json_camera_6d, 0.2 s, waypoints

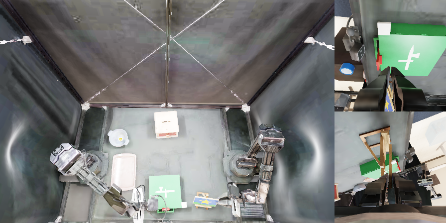R 267 476 998, -84 29 46, -13 70 -70, 6. L -106 477 966, 40 37 84, -9 -89 44, 0. Camera 1248, 2 -43 -90
{"right": {"position": [0.267, 0.476, 0.998], "rotation": [0.525, 0.647, 0.552, -0.135, 0.704, -0.697], "gripper": 0.006}, "left": {"position": [-0.106, 0.477, 0.966], "rotation": [-0.914, 0.252, 0.319, -0.093, -0.893, 0.441], "gripper": 0.000}}

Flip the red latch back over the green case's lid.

{"right": {"position": [0.268, 0.479, 1.003], "rotation": [0.516, 0.645, 0.564, -0.116, 0.705, -0.700], "gripper": 0.000}, "left": {"position": [-0.105, 0.477, 0.966], "rotation": [-0.914, 0.251, 0.319, -0.092, -0.893, 0.440], "gripper": 0.000}}
